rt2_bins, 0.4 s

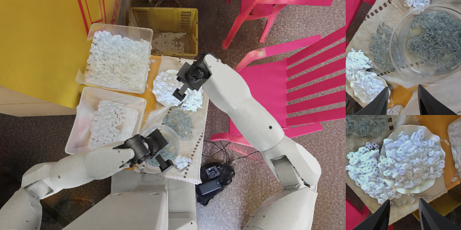R 549 -183 171, 6 23 -97, 58 78 22, 36. L 304 -73 193, 14 -26 -96, -55 78 -29, 35. Camera 277 -122 959, 17 -1 -99, -3 -100 0

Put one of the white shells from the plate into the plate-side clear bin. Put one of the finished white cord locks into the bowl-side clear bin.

0 130 133 112 96 138 179 155 93 83 105 144 138 88 155
